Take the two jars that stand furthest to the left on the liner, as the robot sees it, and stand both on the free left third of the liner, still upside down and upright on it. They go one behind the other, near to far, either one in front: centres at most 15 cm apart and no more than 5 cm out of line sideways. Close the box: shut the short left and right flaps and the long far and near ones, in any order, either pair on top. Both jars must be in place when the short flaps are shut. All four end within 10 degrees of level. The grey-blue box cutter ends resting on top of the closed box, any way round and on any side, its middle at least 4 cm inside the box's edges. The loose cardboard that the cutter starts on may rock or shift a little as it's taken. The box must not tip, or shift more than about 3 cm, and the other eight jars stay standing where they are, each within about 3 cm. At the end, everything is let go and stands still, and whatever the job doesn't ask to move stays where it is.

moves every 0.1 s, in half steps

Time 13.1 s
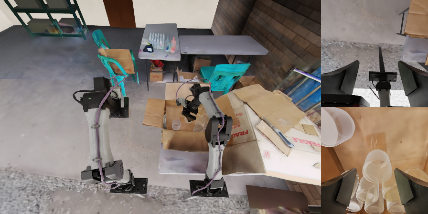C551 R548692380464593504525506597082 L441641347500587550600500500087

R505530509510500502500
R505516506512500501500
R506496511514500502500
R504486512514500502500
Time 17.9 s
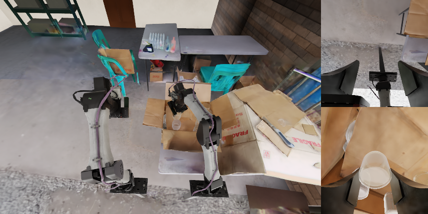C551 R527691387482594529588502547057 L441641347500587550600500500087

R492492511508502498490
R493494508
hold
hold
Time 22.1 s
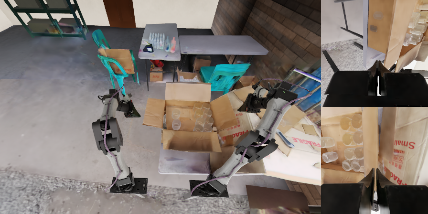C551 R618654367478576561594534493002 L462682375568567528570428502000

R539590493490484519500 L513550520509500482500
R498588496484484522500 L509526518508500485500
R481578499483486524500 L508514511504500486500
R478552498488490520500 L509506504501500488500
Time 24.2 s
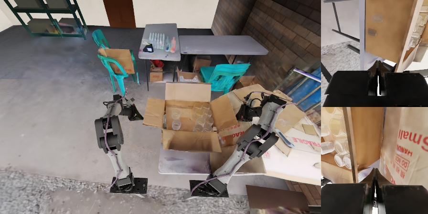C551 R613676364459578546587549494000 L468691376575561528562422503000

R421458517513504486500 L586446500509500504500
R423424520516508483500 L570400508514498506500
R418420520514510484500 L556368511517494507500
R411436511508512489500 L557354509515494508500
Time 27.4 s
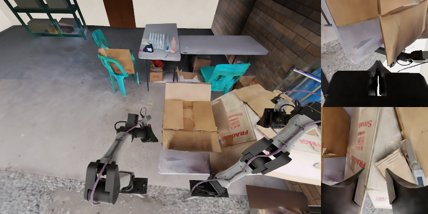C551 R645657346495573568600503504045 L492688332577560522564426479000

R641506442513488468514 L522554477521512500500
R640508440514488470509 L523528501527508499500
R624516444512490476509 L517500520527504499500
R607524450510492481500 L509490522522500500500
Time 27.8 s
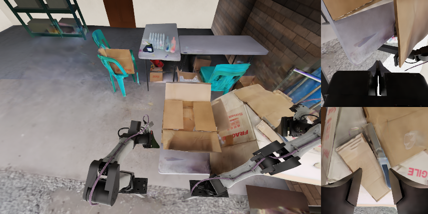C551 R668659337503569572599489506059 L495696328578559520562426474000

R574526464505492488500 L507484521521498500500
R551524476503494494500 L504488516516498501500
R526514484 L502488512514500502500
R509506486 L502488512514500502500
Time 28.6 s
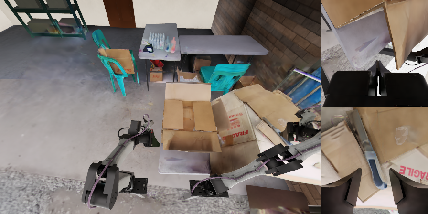C551 R675663334502567574598486510060 L495694330578557524562428469000

R510498488 L499500503
R507500492
hold
hold
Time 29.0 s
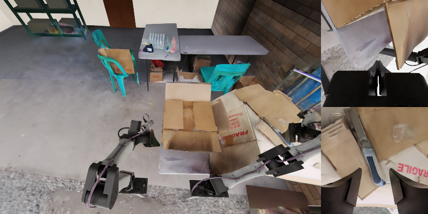C551 R676662333504567574598485509060 L495695330578558525563428469000

R498506501
R498504501
R498504501
R498504501
R498504501
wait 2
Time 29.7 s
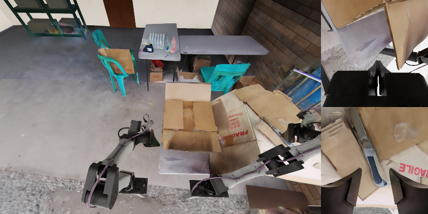C551 R676664333502568574599487509060 L495695330578558525563429469000

hold
R500494500
R500494500
R500494500
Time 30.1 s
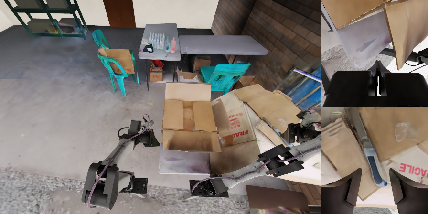C551 R676664333502568574599487509060 L495694330578557525563429468000

R500494500
R500494500
R499504503505496502500 L519500497
R499512503511492503500 L537500497
R499524507511490508500 L560498498
R501534506508492511500 L570498504499492498500
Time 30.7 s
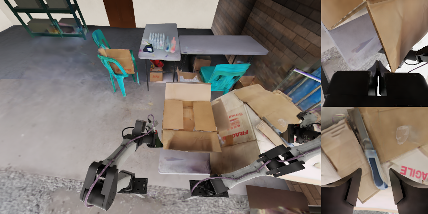C551 R675664334499565576598487512060 L502694328579558521561429465000

R503540510504494512500 L559468505499488498500
R502544512500496513500 L542440507497486499500
R499536512498498513500 L522402520498486496500
R496530514497498511500 L519366528501492493500
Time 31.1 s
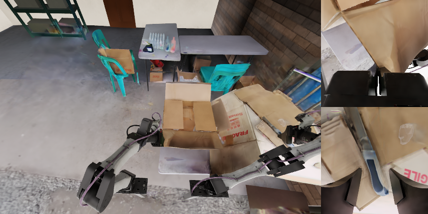C551 R677670335496564577599491513060 L508686329576560524565431468000

R494526510497500508500 L517362545503496492500
R493526508497500508500 L513380550497498495500
R493522508498500505500 L507420562489500497500
R498504510 L504454572480500501500
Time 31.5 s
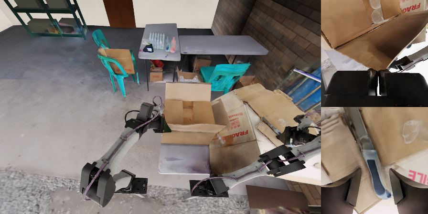C551 R676673335493564577599495513060 L512663341579555529562431463000

R495504507 L499484589481502503500
R497504506 L498498596483502502500
R495504507 L499520598487504500500
R495504507 L500538599488504499500
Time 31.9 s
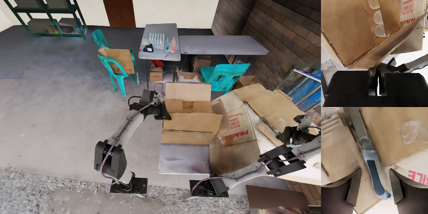C551 R676673335493564577599494513060 L513661359578556528563430466000

R496504505 L499564593489504501500
R496504505 L499580589491502500500
R496504505 L499586571493502499500
R496504502 L499582562
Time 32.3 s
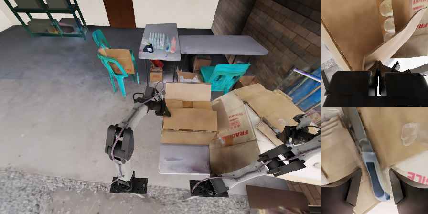C551 R676673336494563577599493513060 L513673371577560524564429470000

R496504497 L498564548
R498504496 L499552541504502495500
R498504496 L499536528503500494500
R498504496 L497528520
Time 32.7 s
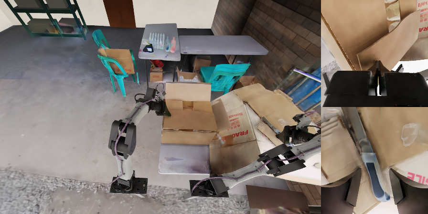C551 R676673336494564577599493513060 L514678376577558525564430468000

R498504496 L495524512
R498502496 L495528507
R498502496 L495530503494500497500
R498502496 L495530503492500497500
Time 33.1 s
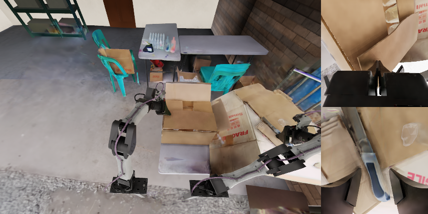C551 R676673336494564577599493513060 L514678377578557526563430466000

R498502496 L494528501493500499500
R498502496 L495522498493500499500
R498502496 L498510496
R498502496 L499506498
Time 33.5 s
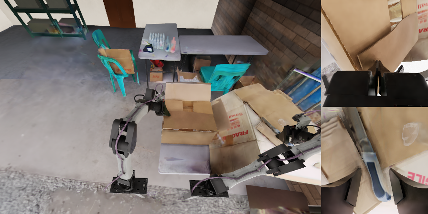C551 R676673336494565576599493513060 L513680377579557525562428468000

L499504498
L499504498
L499504498
L501506497
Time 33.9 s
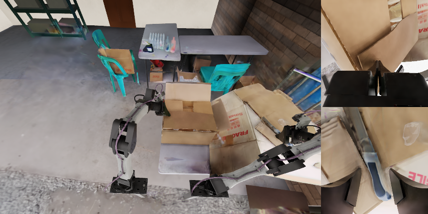C551 R676673336494565576599494513060 L513680377579557525562428468000

L499504498
L499504498
L499504498
L499504498
L499504498
R501510502501500502460 L488496507
R501516502501500502460 L475488513
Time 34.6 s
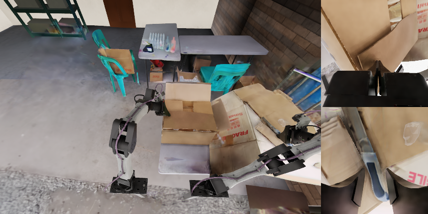C551 R675673336493565576599494513042 L513680377579556524561427469000

R502520504503500501468 L453470531
R503526501503500501474 L430452548
R503526501500500500474 L425442577510492497500
R503524501498500501474 L435436591514490488500
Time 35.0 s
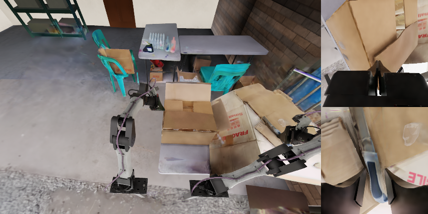C551 R675673336494563577599493514039 L502676389577557529563428472000

R503524501 L456448606519486481500
R503524501 L474456622522482477500
R499512498 L488464637525478474500
R496500497 L498458652533476472500
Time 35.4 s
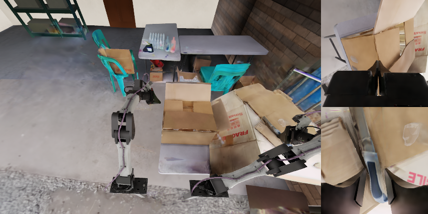C551 R675673336494563577599493514039 L496678406578549539560424476000

R483478498 L515464657535476472500
R471456497 L525470656534478475500
R455438501 L534474638532482479500
R444422505 L539478622530482484500
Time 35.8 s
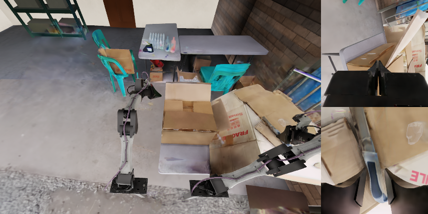C551 R673672335492565576599497513039 L498684428578538551555420476000

R446420508 L535472592526484489500
R450410508503500494490 L535462572525488491500
R460418505504500491490 L525452548522492495500
R473430505504502491490 L513446534520492496500
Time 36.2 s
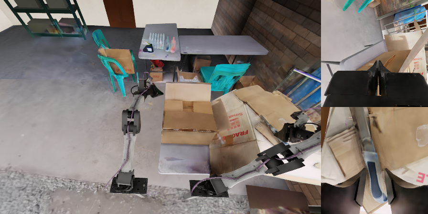C551 R668669336489566575599500514039 L502687436577534555553419475000

R484436504505502488490 L506446524519494497500
R487438505505500488490 L505448522517494498500
R488438504506500486490 L506450520518494500500
R489440506508500485490 L504450520518494500500
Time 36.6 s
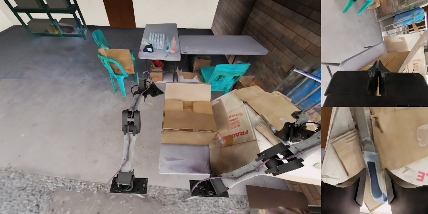C551 R667666336490566575599500513039 L502686437576532556553419475000

R491452505507500487490 L506458515515496499500
R496464505505500488490 L506464511512498498500
R503482505503500494490 L505472506509500500500
R506500503 L505482502
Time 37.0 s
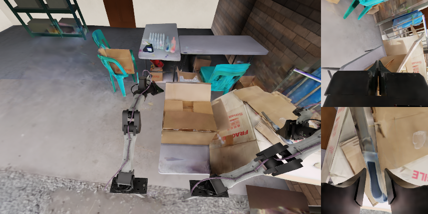C551 R664660336493565576599496513039 L503682439576529559553420471000

R509508504 L502488499
R509508504
R509508504
R509508504
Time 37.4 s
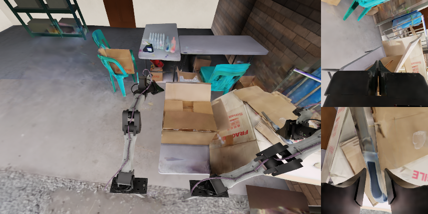C551 R665660336493565576599496513039 L503681439576528559553421470000

R508508503
R508508503
R506510503
R505508502
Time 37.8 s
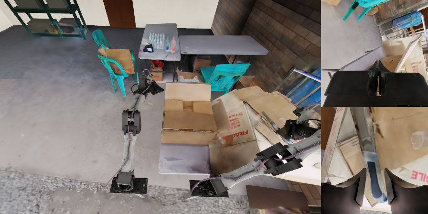C551 R665660336493565576599496513039 L503681439576528559553421470000

R501504502
hold
hold
hold
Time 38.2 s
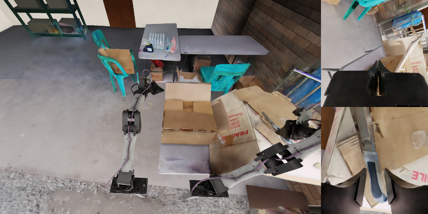C551 R666661336493565576599496513039 L503681439576528559553421470000

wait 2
L499496498
L499496498
R487498505501496497490 L517496498
R473496509501492497490 L534496496
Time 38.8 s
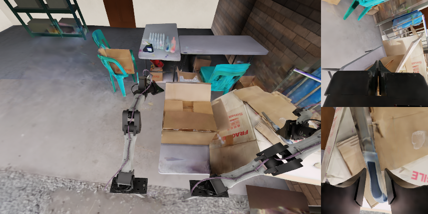C551 R666662336492565575599497513039 L503682439575529559553421470000

R450496517501486497490 L559494496
R432480522502482495490 L579492495
R415464527503476489490 L573462489
R407458529504472486490 L557434488
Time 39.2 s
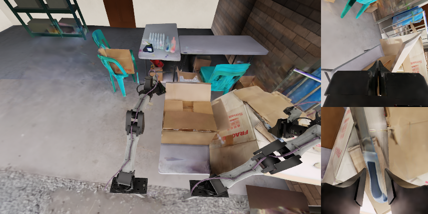C551 R656664341484566573598500522039 L514681437576530558554422469000

R394464531504468486490 L524412469500494496500
R388474532503466489490 L516390444
R384480534503466489490 L519384411501502497500
R384480534503466489490 L525380397506506499500
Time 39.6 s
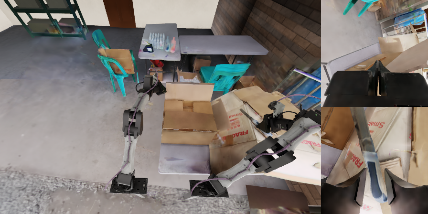C551 R639661347473566570592498538039 L512672429573534559557422475000

R385480531503464489490 L530412385501512506500
R388482527503464489490 L531450378493516513500
R387486525502464490490 L527498380486518521500
R385492522502464490490 L518542380478518527500
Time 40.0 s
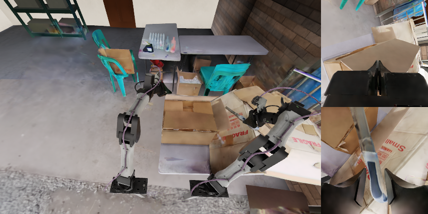C551 R621660355461566564583495555039 L516661410575539554560425472000

R386494519502464490490 L508576394477516530500
R387496517502464490490 L503592406476514531500
R390498515501464488490 L499590428482510525500
R392502514499462489490 L499580446488508520500
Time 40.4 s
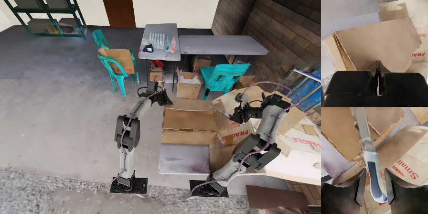C551 R602660361450566555570494571039 L517674396572555543567430476000

R393506511499462489490 L497562463493506513500
R394510508498462488490 L499546476497504508500
R395514503498462488490 L489508488
R398512504500462487490 L477486491
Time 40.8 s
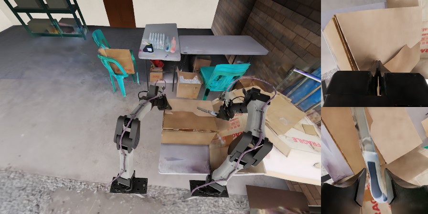C551 R583661366440567543553494585039 L516680391571559540570433476000

R403514501500462487490 L452460491502500504514
R406518502500462487490 L433436483499500503506
R419528500500470487490 L401418471500496509515
R432538500499478489490 L386404458500496513509
